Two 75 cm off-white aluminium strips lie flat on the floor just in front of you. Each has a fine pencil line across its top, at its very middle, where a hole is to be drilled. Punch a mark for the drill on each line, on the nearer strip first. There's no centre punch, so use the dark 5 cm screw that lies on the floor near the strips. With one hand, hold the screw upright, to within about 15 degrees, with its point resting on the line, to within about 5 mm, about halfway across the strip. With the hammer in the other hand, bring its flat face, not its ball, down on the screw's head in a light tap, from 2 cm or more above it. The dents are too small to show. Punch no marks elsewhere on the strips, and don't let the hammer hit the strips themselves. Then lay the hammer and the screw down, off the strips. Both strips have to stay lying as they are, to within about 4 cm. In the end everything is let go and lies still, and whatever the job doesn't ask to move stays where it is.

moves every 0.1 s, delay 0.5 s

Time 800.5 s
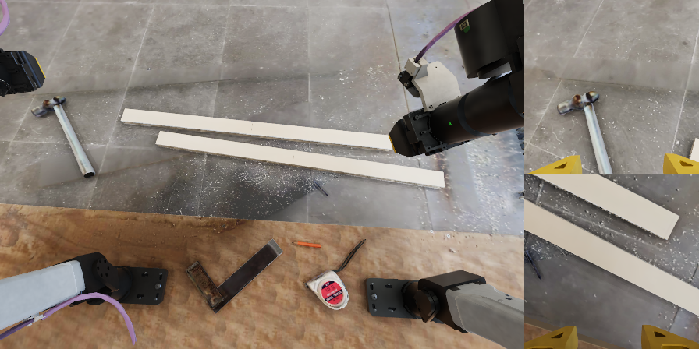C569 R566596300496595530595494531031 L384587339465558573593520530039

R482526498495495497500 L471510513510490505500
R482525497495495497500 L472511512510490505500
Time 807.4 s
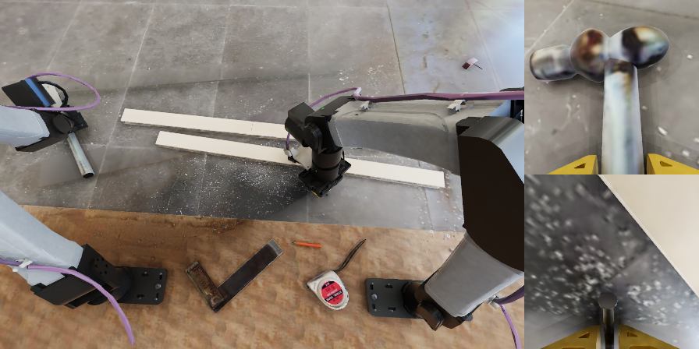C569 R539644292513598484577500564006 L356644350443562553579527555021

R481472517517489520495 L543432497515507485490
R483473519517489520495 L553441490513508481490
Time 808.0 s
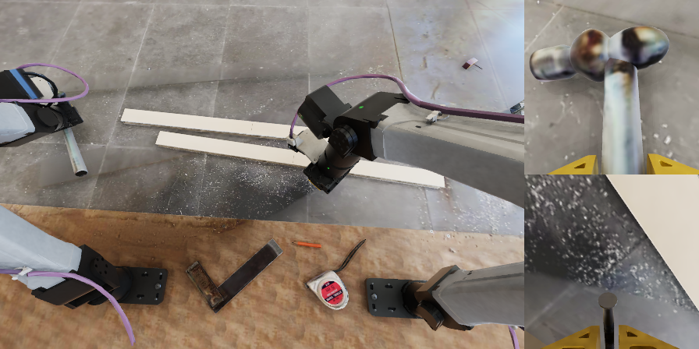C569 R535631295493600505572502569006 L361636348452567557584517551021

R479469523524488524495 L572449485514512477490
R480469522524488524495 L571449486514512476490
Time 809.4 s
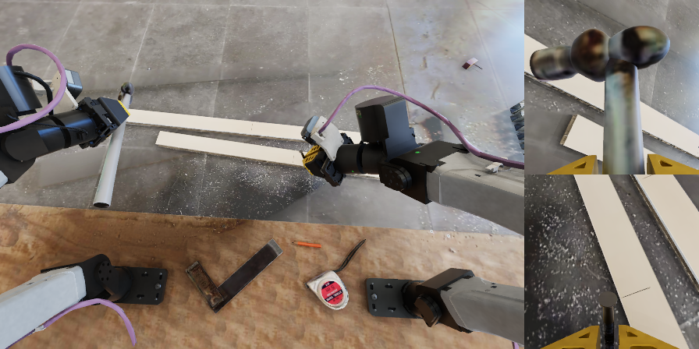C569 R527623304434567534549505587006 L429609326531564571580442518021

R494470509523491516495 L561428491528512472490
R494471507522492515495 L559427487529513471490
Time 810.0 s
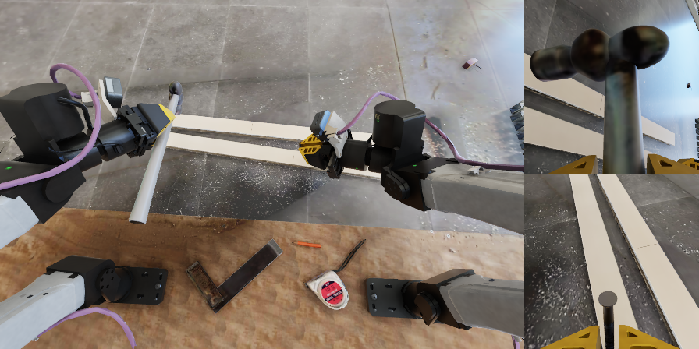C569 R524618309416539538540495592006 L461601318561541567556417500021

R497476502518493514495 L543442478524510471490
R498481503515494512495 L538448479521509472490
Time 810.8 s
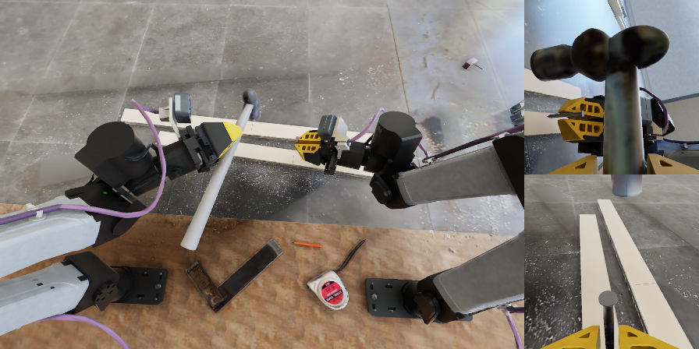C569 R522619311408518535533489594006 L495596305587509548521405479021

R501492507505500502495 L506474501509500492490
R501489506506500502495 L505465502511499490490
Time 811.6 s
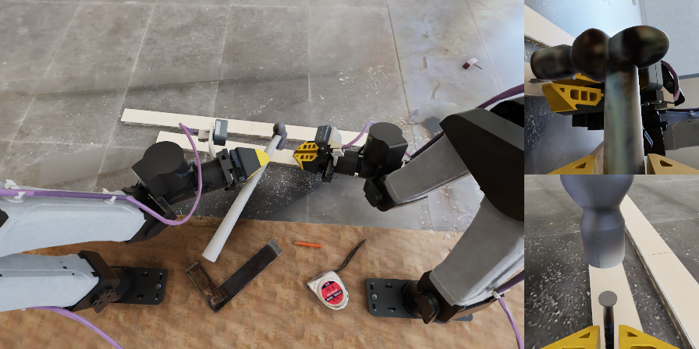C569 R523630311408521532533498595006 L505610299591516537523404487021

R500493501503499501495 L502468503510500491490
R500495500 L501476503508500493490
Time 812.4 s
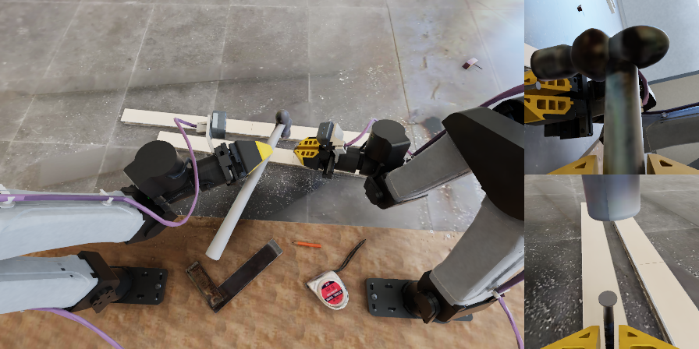C569 R523627312407518533533495594006 L507601300592505539514404478021

L500503499
L500503499
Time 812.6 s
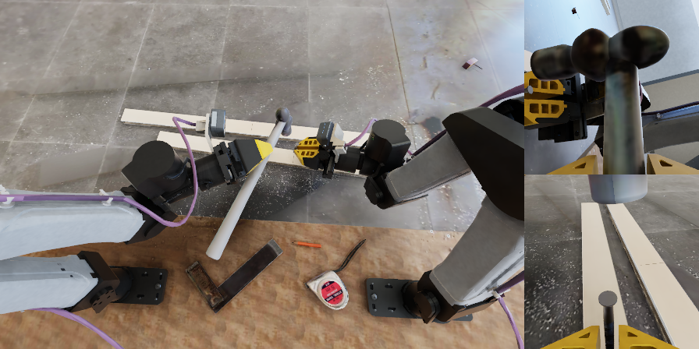C569 R523627312407518533532495594006 L507600300592503539513404477021

L500503499
L500503499
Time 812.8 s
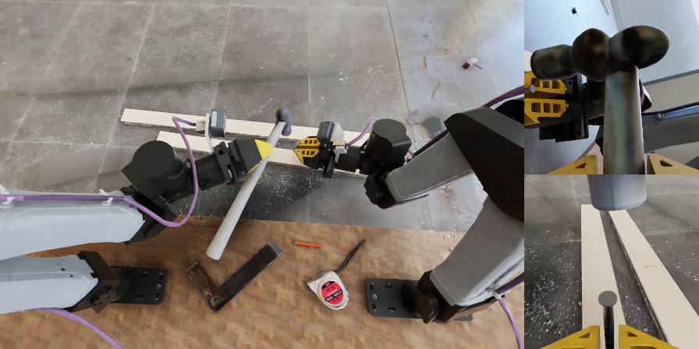C569 R523627312407518533532494594006 L507600300592503539513404477021

L500503499
R500504500 L504504499
R500508500498500499495 L507505498499502501490
R501514500496500499495 L509504498
R501518500495500499495 L510505498499502502490
R502519500495500498495 L508507499498502502490
R502523499494500498495 L506510500498501503490
R502523499493500498495 L506512500497501503490
R502526499493500498495 L507513500497501503490
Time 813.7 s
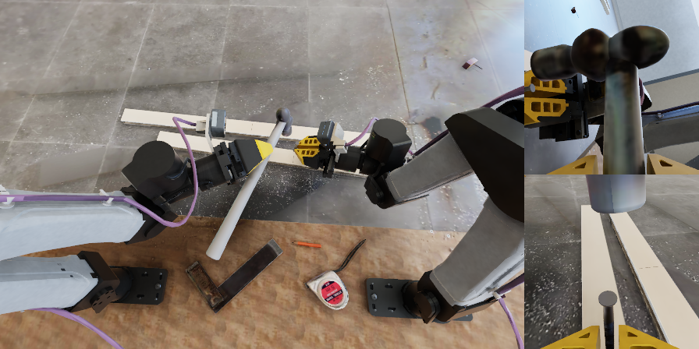C569 R523626312407517533532494594006 L507600300592503538513404476021

R502524498493500498495 L507512500497501503490
R503523499493500498495 L508513499497502503490
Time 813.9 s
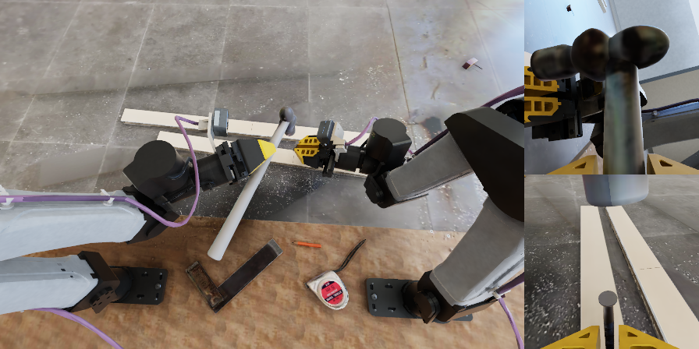C569 R523627313407517533532494594006 L508599299593502537512404475021

R503522499494500498495 L510515499497502504490
R503522499494500498495 L511516499497502504490
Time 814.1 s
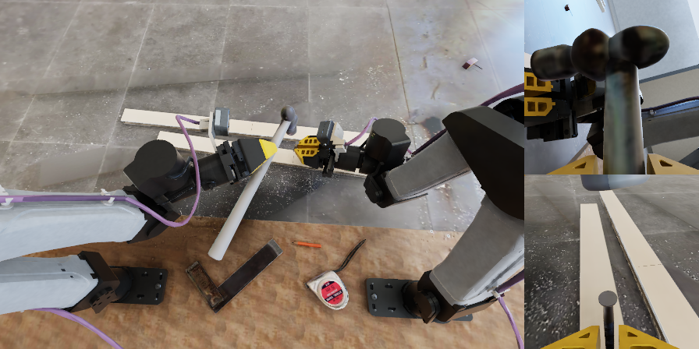C569 R523627313407518533532494594006 L509599299593502537512404475021

R502522497493500498495 L509517500496502504490
R501520496494500498495 L506518501496501504490
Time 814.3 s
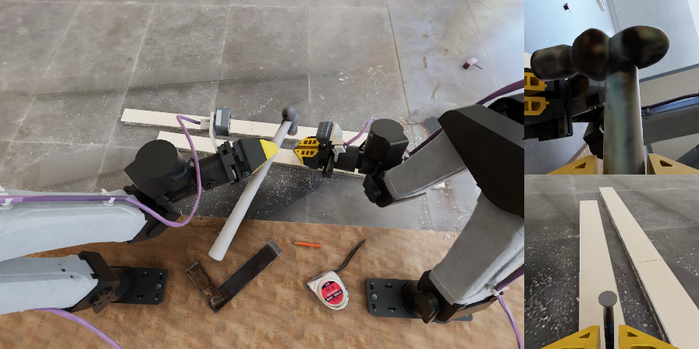C569 R523629313407519533532496595006 L509598299593501536511404475021

R501518496494500498495 L504518501496501504490
R501518497494500498495 L504517501496500504490
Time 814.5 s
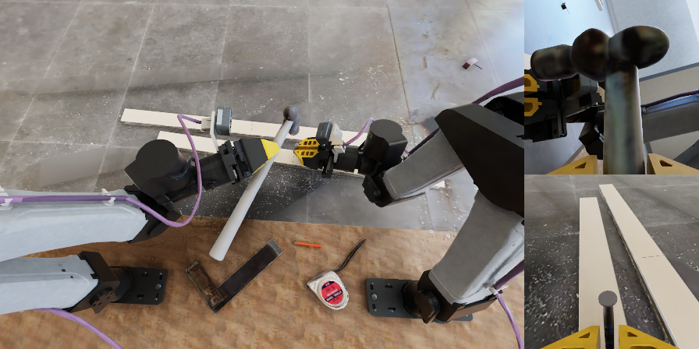C569 R523630314407519533533496594006 L510597298593501536511404474021

R501518497494500498495 L504517501496500504490
R501518496494500498495 L503514501497500503490
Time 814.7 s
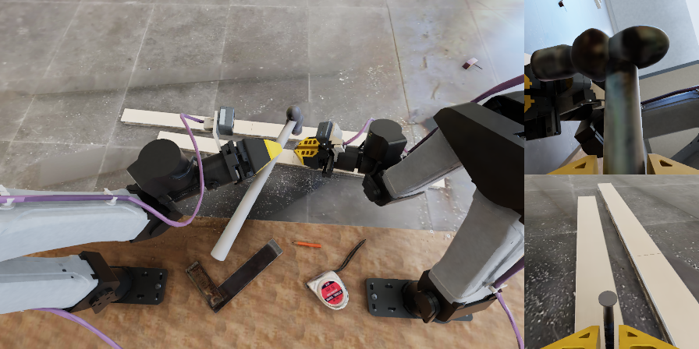C569 R523631314407519533533497594006 L511597298594501535510404474021

R501516496495500498495 L502509500498500502490
R501511497497500499495 L501503501
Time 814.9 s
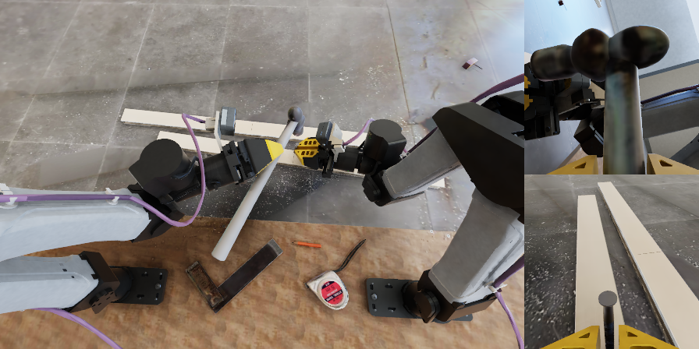C569 R523631314407519533533497594006 L512598298594501535510404474021

R501505498
R500502499
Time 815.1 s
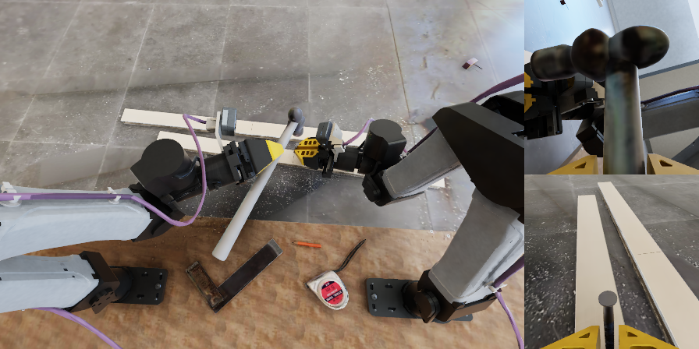C569 R523631314407519533533497594006 L512599298594502535511404475021

hold
hold
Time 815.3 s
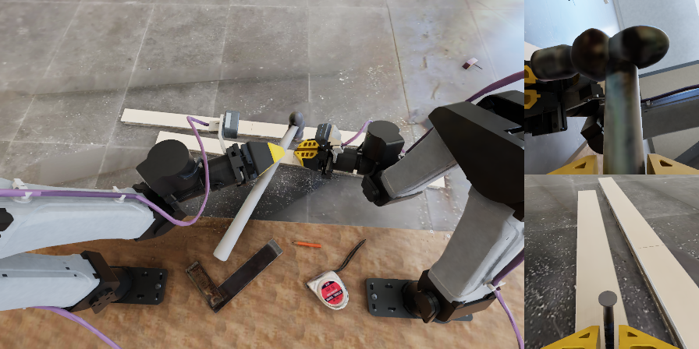C569 R524633314408521532533499595006 L512602298594505534513404477021

hold
R500501500 L503537503493500508490
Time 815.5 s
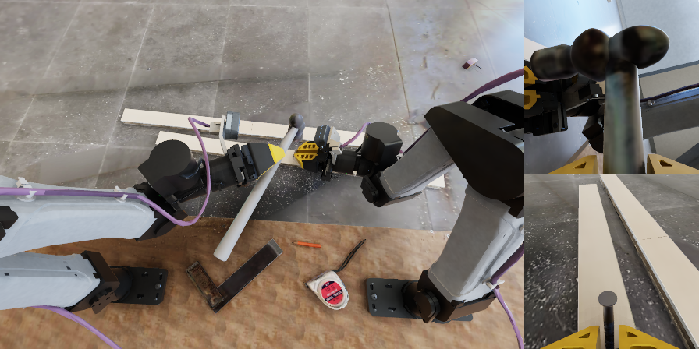C569 R524635313408522532533501595006 L512602298594505534514404477021

R500502500 L507574506486500515490
L503540502492500508490
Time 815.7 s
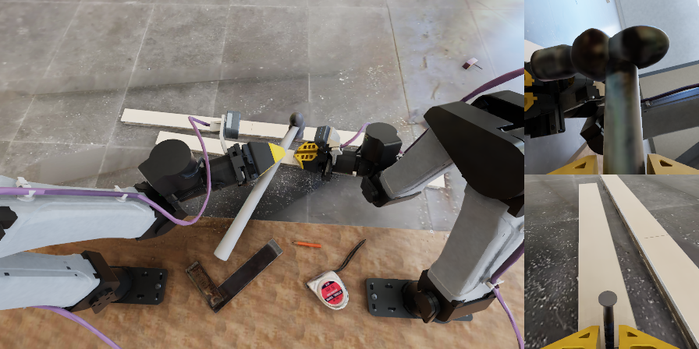C569 R524635313408522532532501595006 L513602298594505534513404477021

L495485495503500497490
R500501499 L489453492507500492490
L488443491510500489490
R501479498505500501495 L486450493510499490490
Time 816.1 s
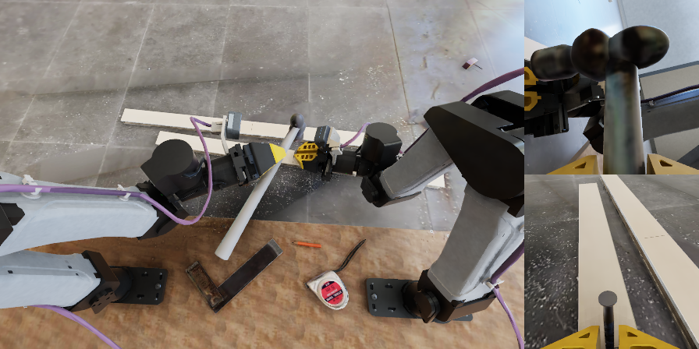C569 R524635313408522532532501595006 L513606299594509534516403480021

R501457497511500503495 L483466494507498493490
R498457504508503502495 L483484490504504498490
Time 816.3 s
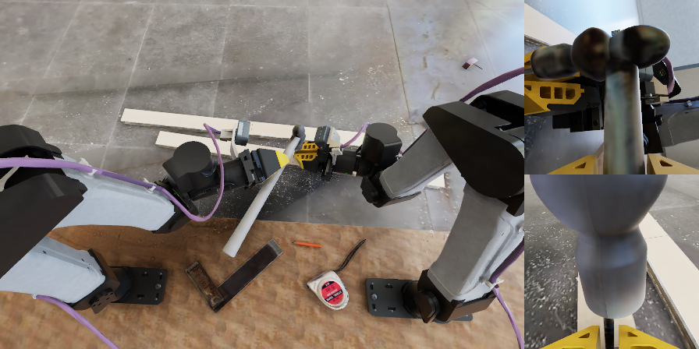C569 R524635313408522532532500595006 L515614300593515533521404484021

R494460514506506502495 L483493485503510501490
R483478525500507500495 L475500493503513503490
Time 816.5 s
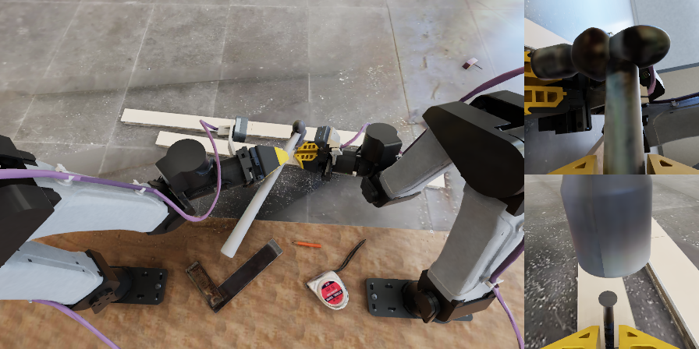C569 R524635313408521532532500595006 L514606300594509534517404480021

R472489533495507500495 L467505497504514505490
R460491540495505500495 L459509507503511507490
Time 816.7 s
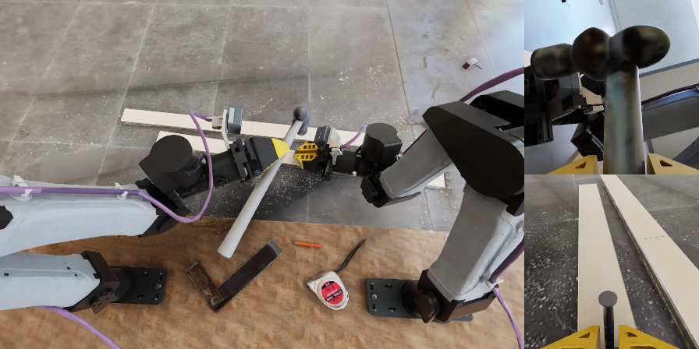C569 R524634312408521532532500595006 L514596299594500534510404473021

R456497541494505500495 L456510511503509507490
R456506538493504499495 L456511516502506506490
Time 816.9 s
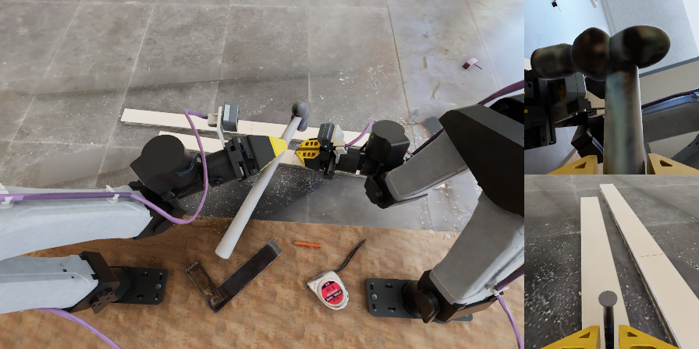C569 R524628313408519533533495594006 L513595299594499533509404472021

R457507535493503499495 L458511520501503506490
R462506530496501500495 L466512522499501505490
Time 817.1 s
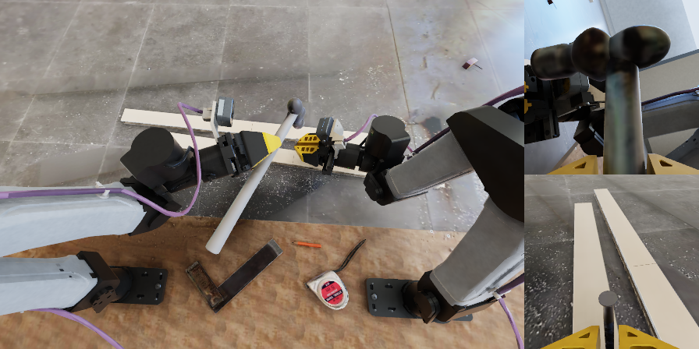C569 R520625317408519535535495594006 L508594301596499529508405470021

R467504526498500501495 L473515524497499504490
R478506517499500501495 L485519518494499503490
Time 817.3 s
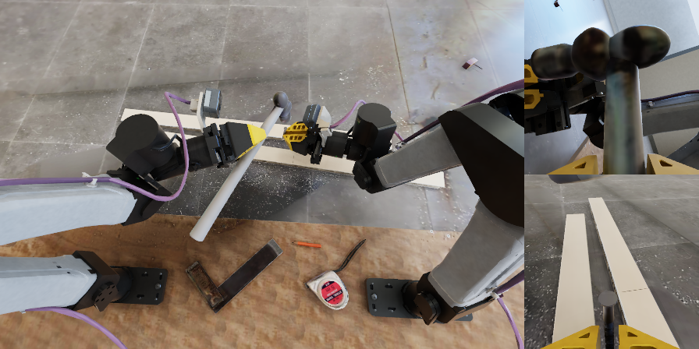C569 R514624322408518535534494594006 L502595305596501529510406469021

R485506511500500501495 L492521512492498503490
R491501506 L497516504493500502490
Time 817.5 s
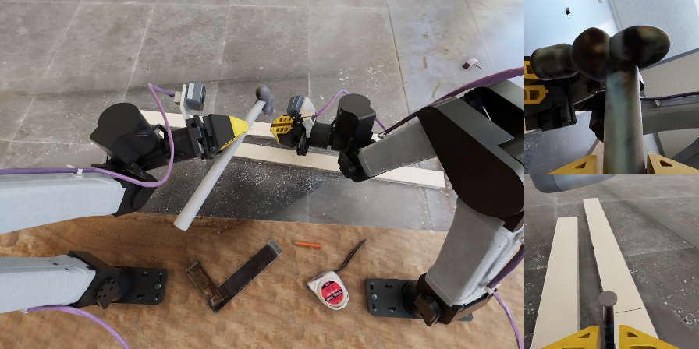C569 R507625328408519534534496594006 L494596310595503531513406468021

R493495505 L498510501496501501490
R494491504 L498507500497501501490
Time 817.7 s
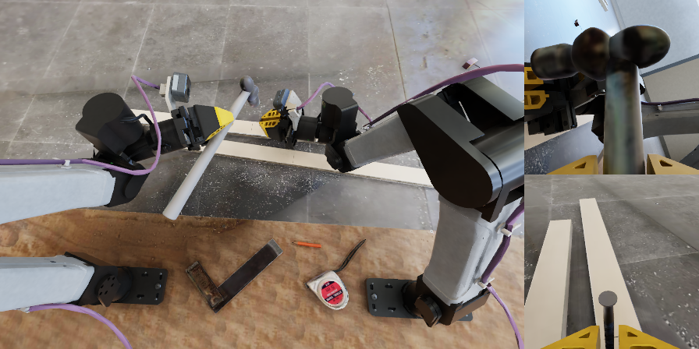C569 R501627332407520533533497594006 L488596316594504534516407467021

R494490505502502502495 L498506499497501501490
R494490505502502502495 L498504499
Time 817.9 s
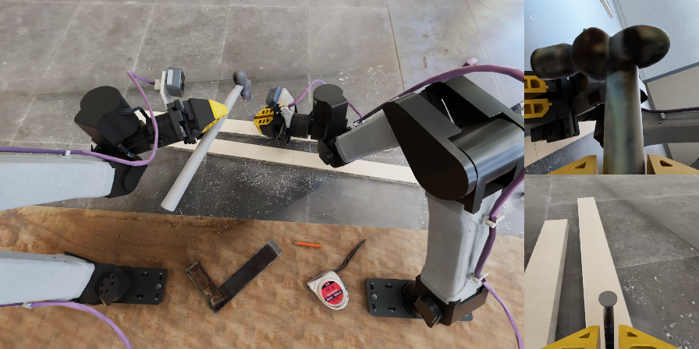C569 R498629335407520531532498595006 L486599320593505536518407469021

R494490504 L498504499
R495491504 L498504498
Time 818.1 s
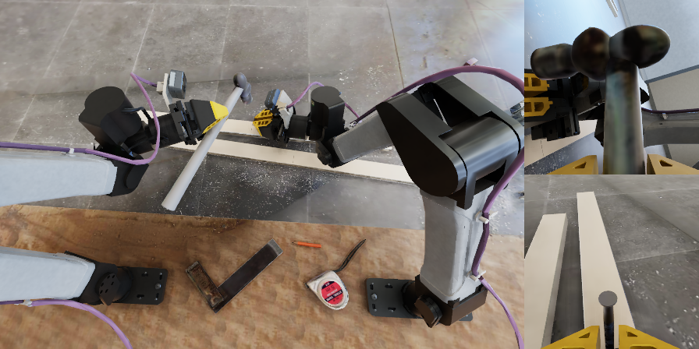C569 R498631335407521531531499595006 L486601321593507536518406471021

R497492503 L498504498
R499493503 L499503498
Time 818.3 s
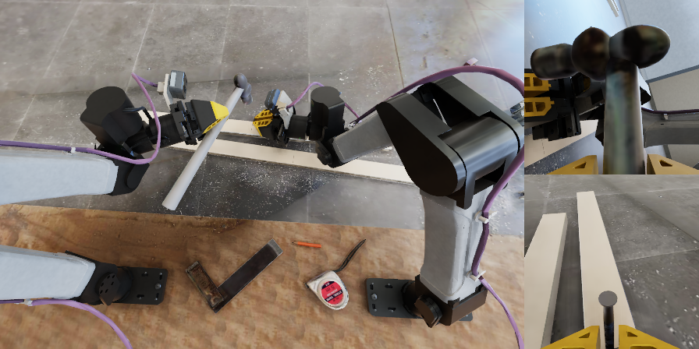C569 R498631335407521531531499595006 L486601321593507536518406472021

R500494503 L500501497
R500494502 L501500497
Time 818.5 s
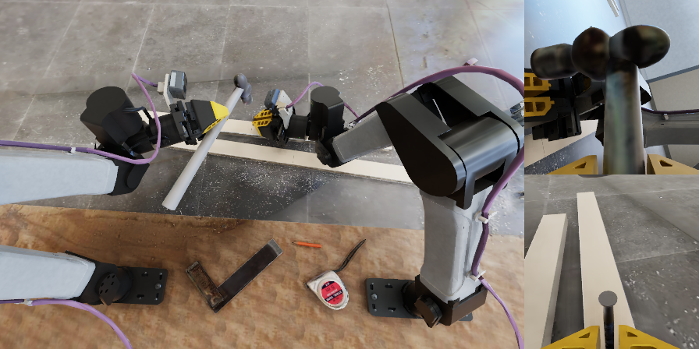C569 R497631335407520531532499595006 L486601321593507536519406472021

R500495501 L501500498
R500497500
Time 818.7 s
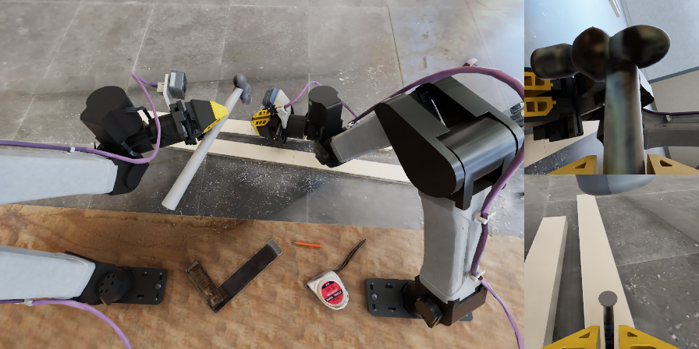C569 R496630335407520531532499595006 L485602321593508537519406473021

R500498500
R500498500
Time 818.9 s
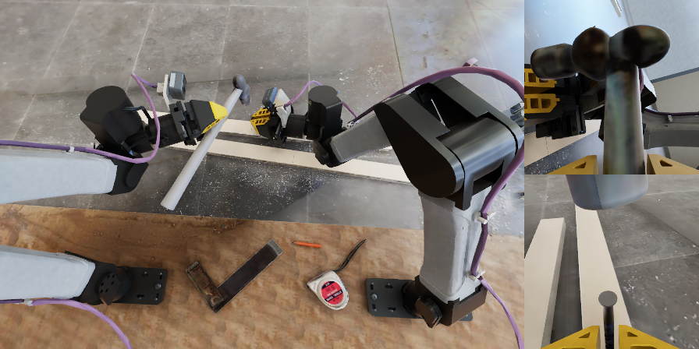C569 R496630336407520532533499594006 L485602321593509537519405474021

hold
hold
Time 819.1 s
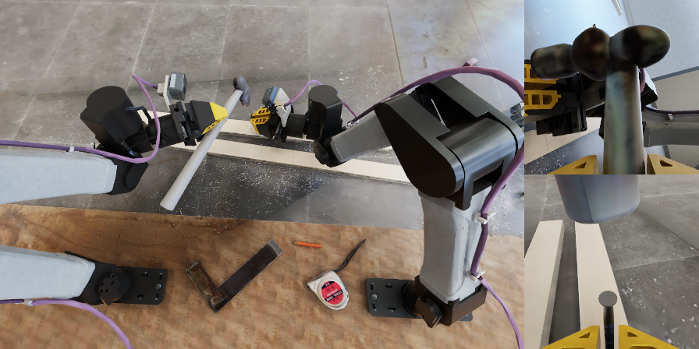C569 R496630336407519533533499594006 L485602321593509536519405474021

R500502500500500499495 L501499499
R500507500499500499495 L502499499
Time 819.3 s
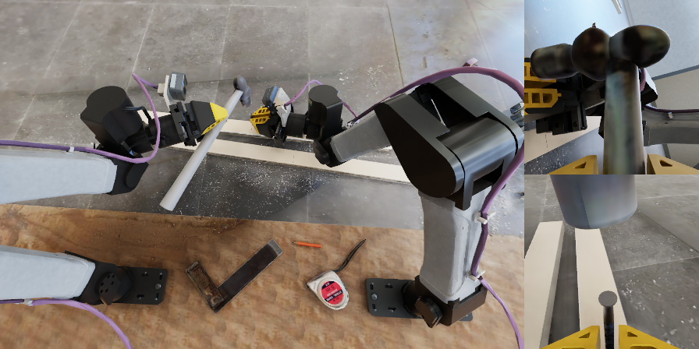C569 R496629336407519533533498594006 L485602320593509535519405474021

R499510500498499499495 L502499499
R499513500 L502499499
R500517500497500498495
R501520498496500497495
R501520498496500497495 L502500500
R500521498496499497495 L503500499500500500490
